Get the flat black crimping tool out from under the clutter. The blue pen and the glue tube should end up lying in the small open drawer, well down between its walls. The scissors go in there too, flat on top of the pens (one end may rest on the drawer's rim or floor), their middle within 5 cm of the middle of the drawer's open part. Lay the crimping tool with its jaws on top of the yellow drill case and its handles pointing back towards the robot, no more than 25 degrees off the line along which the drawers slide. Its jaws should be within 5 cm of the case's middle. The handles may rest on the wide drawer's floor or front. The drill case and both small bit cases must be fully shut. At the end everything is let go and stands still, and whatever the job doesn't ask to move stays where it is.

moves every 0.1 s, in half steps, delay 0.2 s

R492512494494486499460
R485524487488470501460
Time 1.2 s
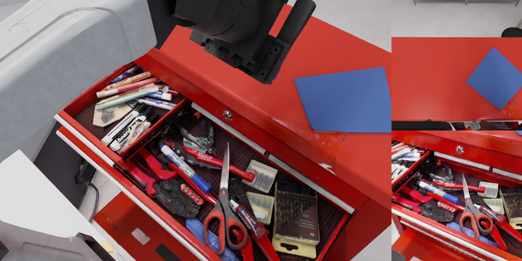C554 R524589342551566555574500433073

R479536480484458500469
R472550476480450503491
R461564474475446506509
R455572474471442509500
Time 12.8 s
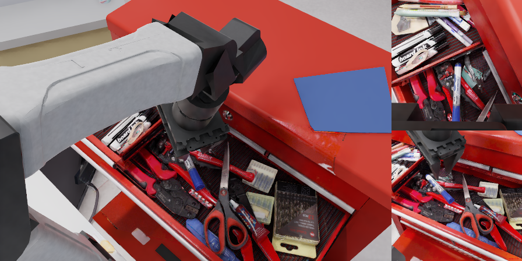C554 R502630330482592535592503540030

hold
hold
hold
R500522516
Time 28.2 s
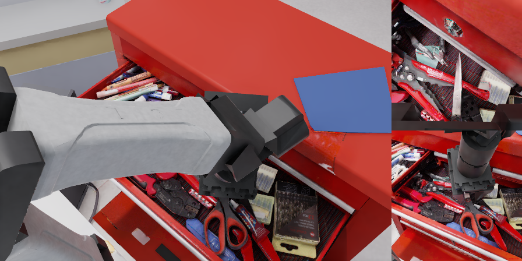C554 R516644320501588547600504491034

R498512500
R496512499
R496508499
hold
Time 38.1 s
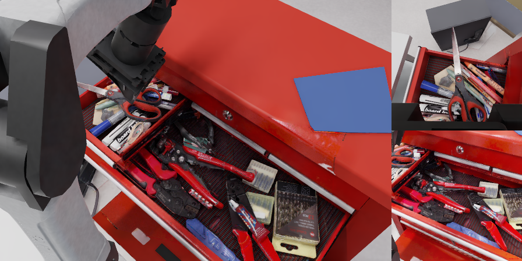C554 R478622354459589521551503586029

R569504410487516487500
R556502421489512488500
R552504422489510488500
R553508418489510488500
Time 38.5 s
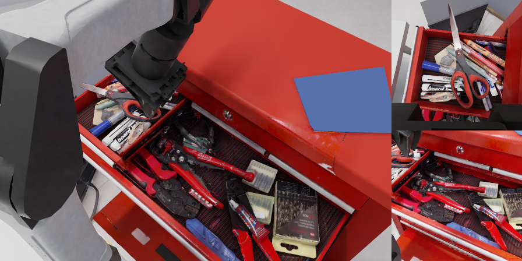C554 R489622346464591522559503581029

R561510410487512489500
R548508423488510491500
R544510426489508490500
R547512421489508490500
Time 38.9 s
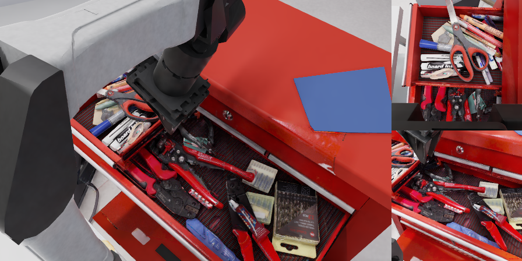C554 R498624338468592523564503576029

R557516411488510491500
R544510424489508490500
R541512427489506490500
R542514423488506493500
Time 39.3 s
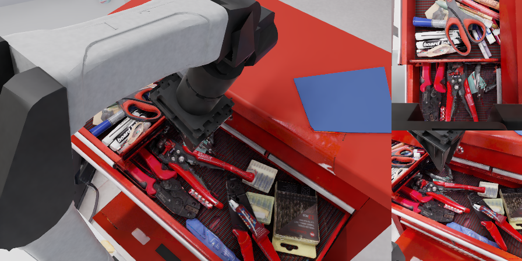C554 R507625330472593523569503572029

R554516414488510491500
R539514427488506493500
R534518433487504495500
R530520435487504495500
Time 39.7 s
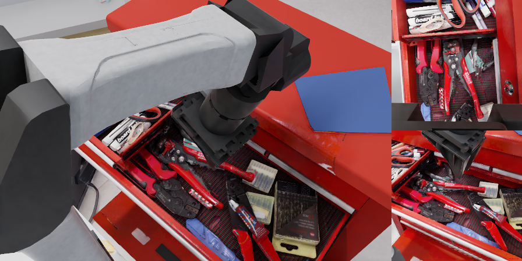C554 R515626322477594524574501568029

R534522433487506497500
R532524435487508497500
R525524447487504499500
R518520455487502499500
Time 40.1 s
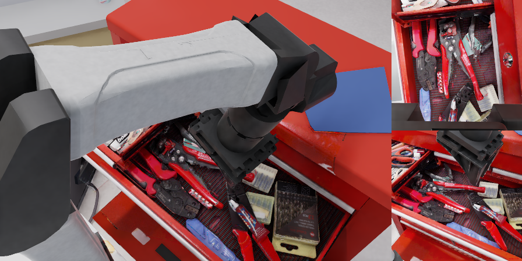C554 R521627316480595523576500565029

R518518461489502498500
R516516463489502498500
R515514466491504496500
R517512465491504496500
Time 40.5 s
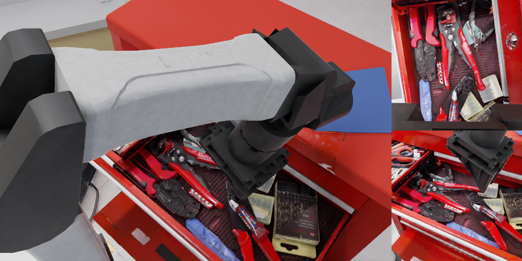C554 R524629312480595522577502564029

R517512467491504496500
R517512469491504496500
R515510474493502496500
R512508479493502496500
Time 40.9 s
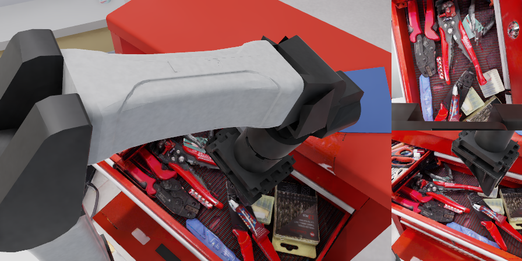C554 R525630310480596521578502563029

R510506481493502496500
R508506482493502496500
R508506482493502496500
R508506482493502496500
R507506484495502497500
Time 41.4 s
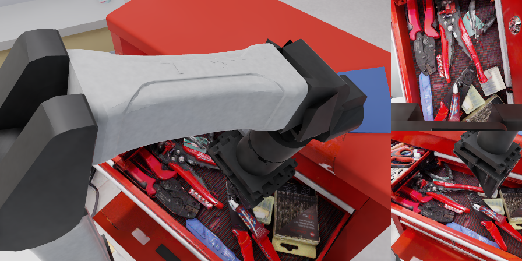C554 R525630309480596521578502563029

R503506487
R498506492
R495504495
R494502499
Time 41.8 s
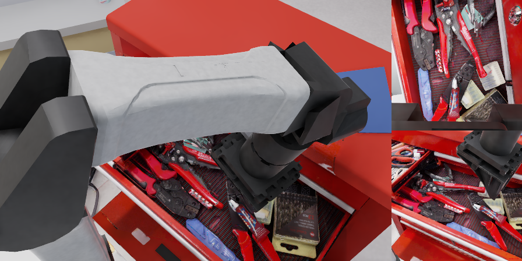C554 R527630307482597519578502562029

hold
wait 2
R494524508
R491544512
R491546514500502500500
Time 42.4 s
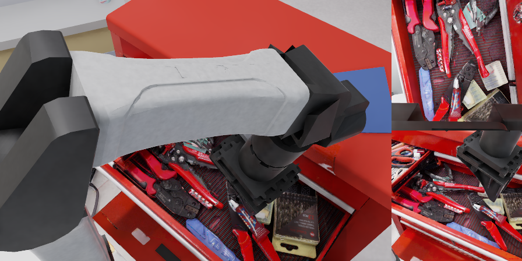C554 R527631307482597518578503562029

R499540521
R505534523503506495500
R505536519503506495500
R502528516501506498500
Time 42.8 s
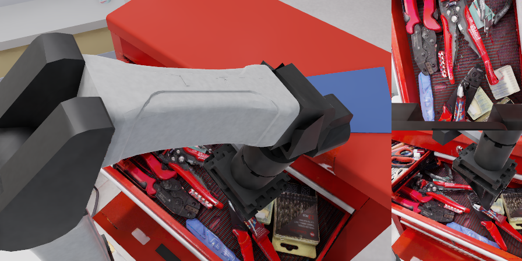C554 R524638307481597517578504563029

R501524514
R503522514
R499522513
R496522511
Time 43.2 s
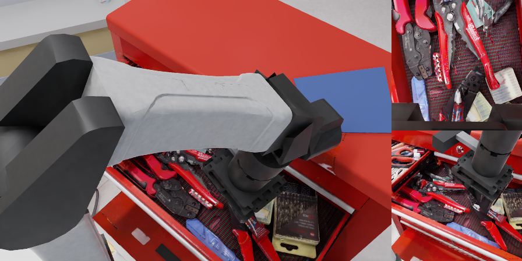C554 R524642309483597518578502562029

R496522511
R496522509
R498518509
R498512509
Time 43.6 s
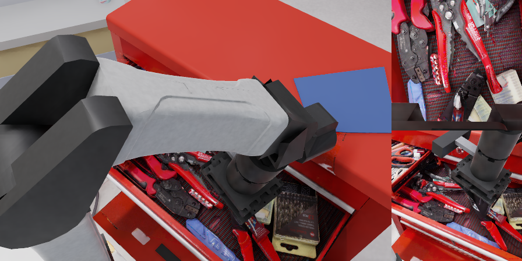C554 R524645309483597518578502562029

R500506508
R498506509
R497506507
R496506507
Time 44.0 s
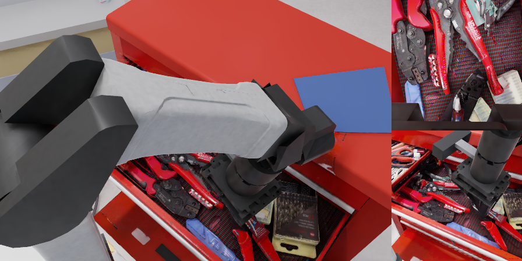C554 R524646309484597519579501562029

R497504505
R497502503
hold
hold
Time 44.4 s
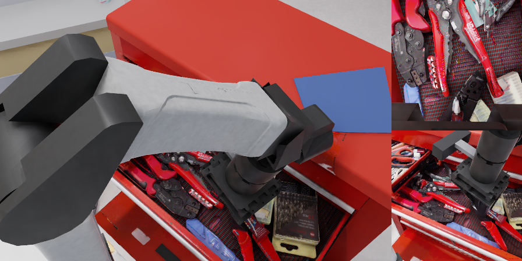C554 R524647310483597518579502561029

R499500502500500502471
R499500502500500502471
R500500502500500500484
R500498502502500500490
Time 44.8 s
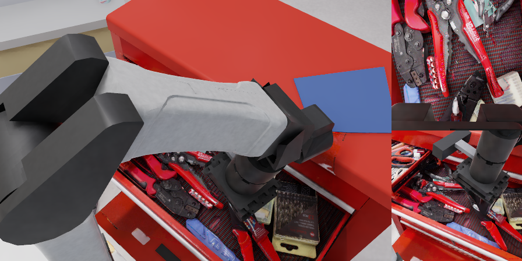C554 R524647310483597518579503561011

R500498502502500500490
R500498502502500500490
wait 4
R498472500
R496444501
R472422519500498498490
R447402537499496496490
R426408544497496497490
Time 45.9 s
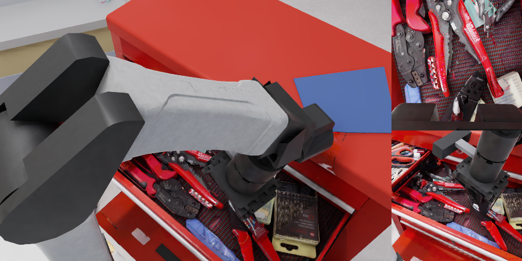C554 R523645310482597518579503561011

R420422535494500499490
R424434526492504500490
R449452510492506500490
R453454511491508496490
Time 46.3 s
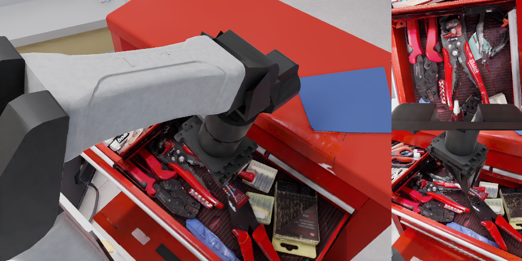C554 R512633320483597518575501566011

R448452516490506494490
R438448527492504492490
R457454516494504493490
R458460514494508491490
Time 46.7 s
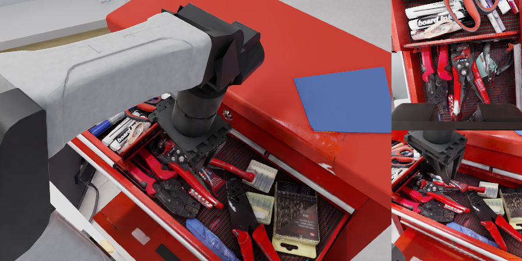C554 R502629326482597515573503568011

R455464517492508492490
R439464529491506490490
R457468518494506491490
R461476517494510491490
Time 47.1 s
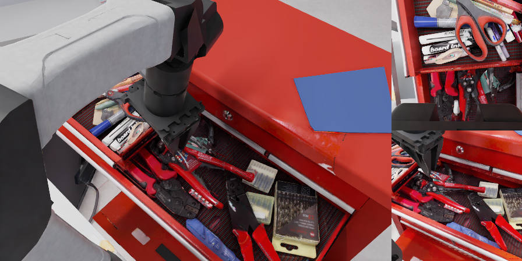C554 R494627331483598513573503569011

R457482518492510492490
R444484532491506490490
R459486526494506491490
R463488527494508491490
